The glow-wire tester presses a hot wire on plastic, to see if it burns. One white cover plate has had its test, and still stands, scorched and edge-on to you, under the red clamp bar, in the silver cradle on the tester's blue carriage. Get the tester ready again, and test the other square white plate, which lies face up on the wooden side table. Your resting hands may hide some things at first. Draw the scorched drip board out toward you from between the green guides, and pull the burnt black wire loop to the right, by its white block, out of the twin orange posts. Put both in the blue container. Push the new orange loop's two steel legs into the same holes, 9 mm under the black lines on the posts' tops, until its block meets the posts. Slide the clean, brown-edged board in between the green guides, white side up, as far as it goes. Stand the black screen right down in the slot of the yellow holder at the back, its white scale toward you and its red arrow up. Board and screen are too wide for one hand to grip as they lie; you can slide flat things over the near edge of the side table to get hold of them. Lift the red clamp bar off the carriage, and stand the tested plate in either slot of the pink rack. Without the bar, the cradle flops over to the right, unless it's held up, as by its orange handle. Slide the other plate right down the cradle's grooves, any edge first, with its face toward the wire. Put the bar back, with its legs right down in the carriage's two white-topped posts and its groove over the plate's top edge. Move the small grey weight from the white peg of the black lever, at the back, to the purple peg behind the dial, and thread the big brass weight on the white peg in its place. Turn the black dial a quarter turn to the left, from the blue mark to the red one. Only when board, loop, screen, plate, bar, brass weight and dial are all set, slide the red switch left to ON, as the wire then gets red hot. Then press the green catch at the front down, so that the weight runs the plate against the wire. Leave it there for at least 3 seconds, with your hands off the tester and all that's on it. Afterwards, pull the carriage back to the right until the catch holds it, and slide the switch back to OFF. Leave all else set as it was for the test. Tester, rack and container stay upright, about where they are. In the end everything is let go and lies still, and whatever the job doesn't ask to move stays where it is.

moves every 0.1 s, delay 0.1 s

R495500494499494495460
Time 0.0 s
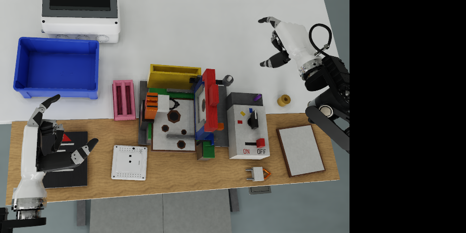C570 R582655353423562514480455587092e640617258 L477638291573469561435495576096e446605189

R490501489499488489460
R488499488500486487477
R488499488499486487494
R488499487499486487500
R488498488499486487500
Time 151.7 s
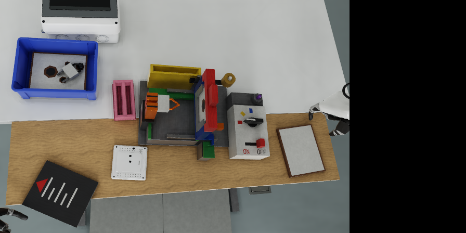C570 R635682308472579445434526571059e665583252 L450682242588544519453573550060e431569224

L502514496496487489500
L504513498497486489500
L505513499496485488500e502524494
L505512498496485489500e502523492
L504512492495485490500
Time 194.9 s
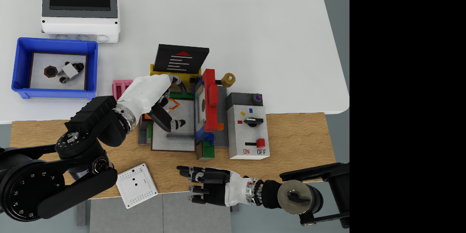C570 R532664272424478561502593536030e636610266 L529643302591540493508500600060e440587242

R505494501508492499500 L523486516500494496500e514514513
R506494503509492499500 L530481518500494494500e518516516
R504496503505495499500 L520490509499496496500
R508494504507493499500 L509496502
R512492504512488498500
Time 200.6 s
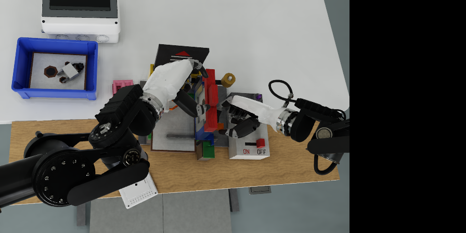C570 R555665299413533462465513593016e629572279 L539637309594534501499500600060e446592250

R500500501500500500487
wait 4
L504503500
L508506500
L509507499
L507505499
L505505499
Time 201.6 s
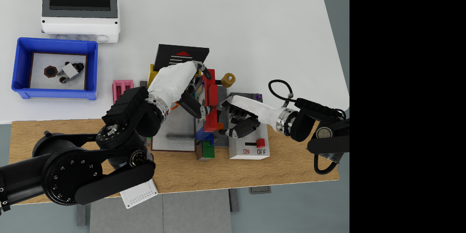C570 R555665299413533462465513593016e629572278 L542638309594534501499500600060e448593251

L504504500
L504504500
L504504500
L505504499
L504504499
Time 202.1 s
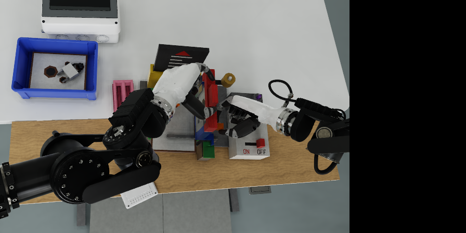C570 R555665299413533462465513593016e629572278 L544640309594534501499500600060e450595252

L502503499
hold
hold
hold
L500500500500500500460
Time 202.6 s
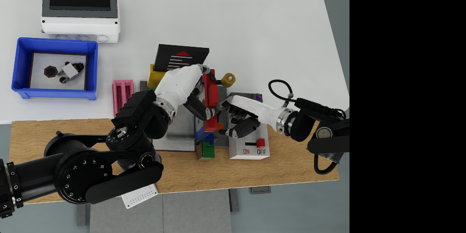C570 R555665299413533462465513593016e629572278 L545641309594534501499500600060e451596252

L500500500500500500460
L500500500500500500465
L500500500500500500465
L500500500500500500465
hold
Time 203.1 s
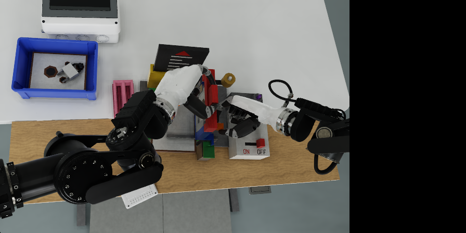C570 R555665299413533462465513593016e629572278 L545641309594534501499500600039e451596252

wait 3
L500499501
L501498501
L501497501
L502495501
L502494501
L501494501
L501495501
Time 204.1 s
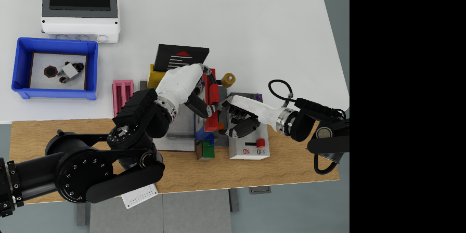C570 R555665299414533462465513593016e629572278 L545640309594534501499501600039e451595253

L501496501
L501496501
L501496501
L501497501
L500497501
L500497501
L501498500
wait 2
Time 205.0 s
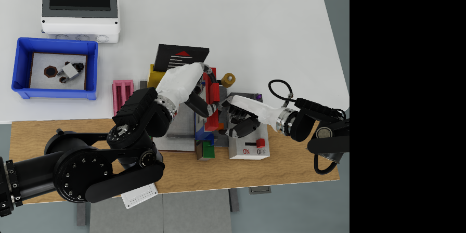C570 R555665299414533462465513593016e629572278 L545639309594534501499501600039e450595253

L500495500
L500490500
L499489501
L498491501
L498487500
L498485499
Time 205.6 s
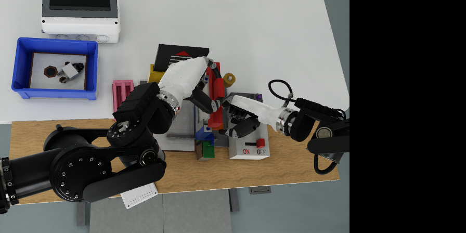C570 R555665299414533462465513593016e629572278 L546634310594533501500499600039e450593253

L500485496496499496490
L502487493492497491490
L502491490489496487490
L502492489488495486490e495502493
L500495490487494486490e495503492
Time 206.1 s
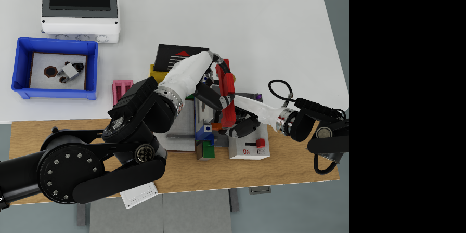C570 R555665299414533462465513593016e629572278 L548624307598518502496510599039e448592252

L499493492487495486490
L497496492486494487490
L495498492486494487490
L494499492486494487490
L492502493485493488490
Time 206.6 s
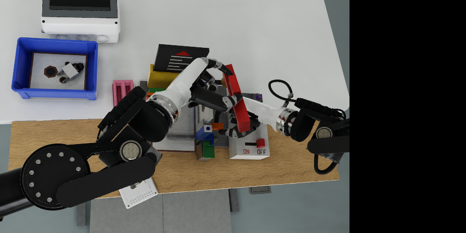C570 R555665299414533462465513593016e629572278 L547618305599492511492533594039e446595247

L491504493485493488490
L491506493485494489490
L490509493484494489490
L489509493484493489490
L488511492483493489490
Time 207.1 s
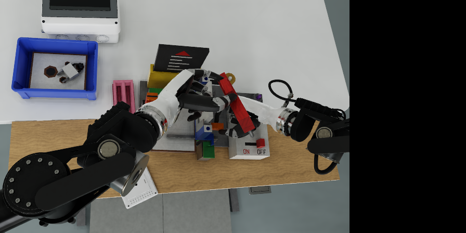C570 R555665299414533462465513593016e629572278 L543617303593475527491557582039e444600239

L488511492483494488490
L488513492484494488490
L488514492484493489490
L488514491484493489490
L488514491484494488490
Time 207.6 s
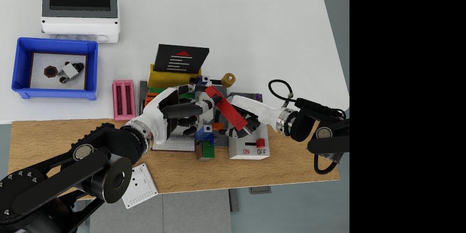C570 R555665299414533462465513593016e629572278 L537620301582465546497578563039e442604230

L488515491484494487490
L488516492485493488490
L488516491485493488490
L489515491485493487490
L489516491485492487490
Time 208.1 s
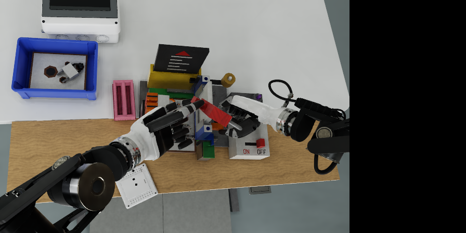C570 R555665299414533462465513593016e629572278 L531624298568462563509589545039e442607220

L489516491485492487490
L490516491487492488490
L492514492489493489490
L494512492490495491490
L497508494494498495490
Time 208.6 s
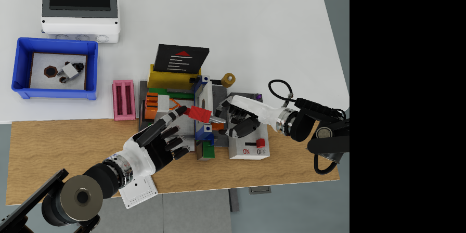C570 R555665299414533462465513593016e629572278 L525630295548465580525593526039e443610209

L498507495496498496490
L498506496495497495490
L498507496495497495490
L498507495495497496490
L497507495495497495490
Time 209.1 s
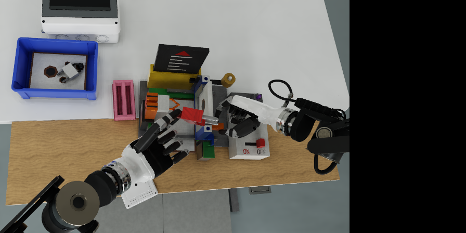C570 R555665299414533462465513593016e629572278 L524632294541467585530593521039e444610206

L498506495495498495490e499498495
L499505496496499497490e498497498
L500503497
L501502497
L501502497
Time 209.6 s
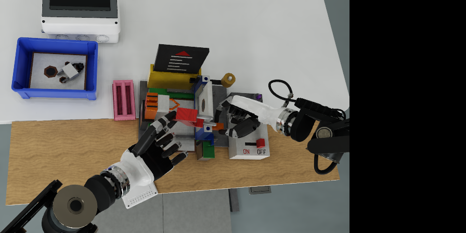C570 R555665299414533462465513593016e629572278 L522634294537469588534592518039e444610204

L501502497
L501502498
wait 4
L496506497495495495490
L491511495490491489490
L490514493488490487490
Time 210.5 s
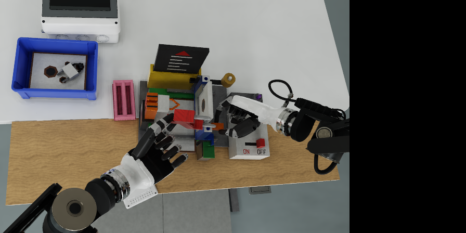C570 R555665299414533462465513593016e629572278 L522636292532472591538591514039e445610202

L490515493488489488490
L490515493489489488490
L490515493489489488490
L489517492488488488490
L490516492488488488490
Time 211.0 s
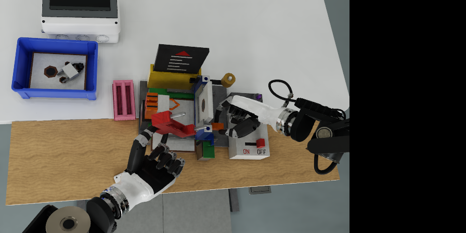C570 R555665299414533462465513593016e629572278 L516643289509488599556582505039e450612192

L490516492489488489490
L490516492489488489490
L490516492489488488490
L490516493489488488490
L490515493489488488490
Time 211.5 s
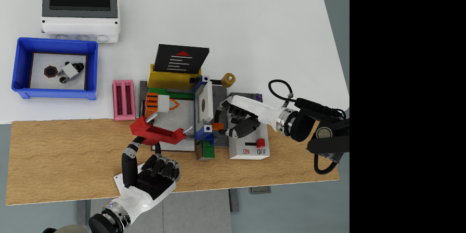C570 R555665299414533462465513593016e629572278 L511651285487509599572569503039e457613183

L491515492489488488490
L490516492489488488490
L490515492489487488490
L490515493490487489490
L490514493491488488490
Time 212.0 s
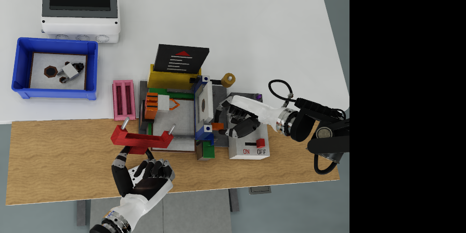C570 R555665299414533462465513593016e629572278 L506659281470532590584553509039e464614177

L489515493491488488490
L489515493490488488490
L489514493490487487490
L489513493491487487490
L488515493492488488490
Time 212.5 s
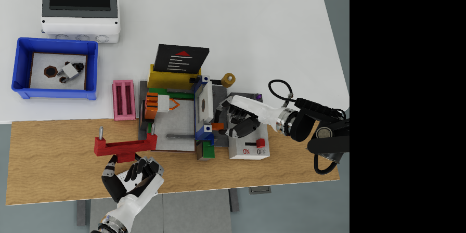C570 R555665299414533462465513593016e629572278 L500666278462555574591535522039e470614173

L488515494492488488490
L488515494491487488490
L488514494492487488490e500500500
L487514494492487487490e496499501
L486515494492488488490
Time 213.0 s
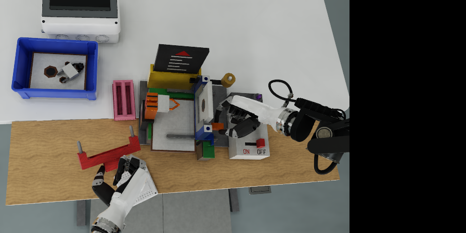C570 R555665299414533462465513593016e629572278 L494673274461574555590518540039e474614171

L486514494492488489490
L488514494492488488490
L493509496495493493490e493499502
L494508497496494494490e490499503
L491508497496493493490
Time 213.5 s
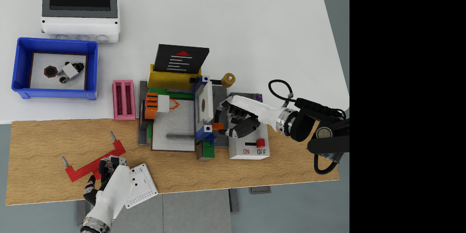C570 R555665299414533462465513593016e629572278 L488680271467586538584508554039e474614171

L492508497496494494490
L496505499497496496490
L497503500498496496490
L496503499498496496490e496500502
L496504498498497496490e496500502
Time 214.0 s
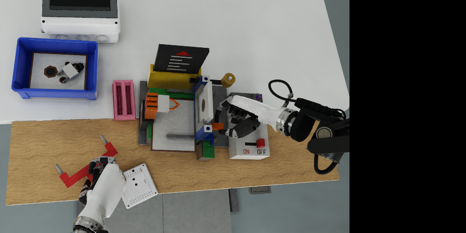C570 R555665299414533462465513593016e629572278 L485683270474592529578503562039e473614172

L497504499498497497490
L497503499498497497490
L497503500498497496490
L498503500498497497490
hold
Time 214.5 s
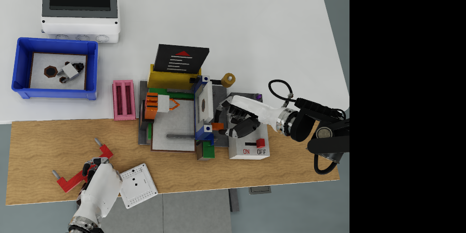C570 R555665299414533462465513593016e629572278 L484686268478595523574501567039e473614172

hold
L500498502
L499498502
L500499501
hold
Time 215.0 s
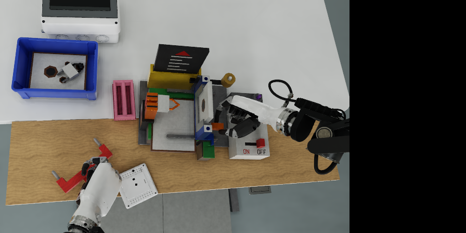C570 R555665299414533462465513593016e629572278 L483686269479595522574501568039e473615172

hold
L500504500499501499490
L500508500498501498490
L499509500498500498490
L499505501
L499504501499500500490
L499505500
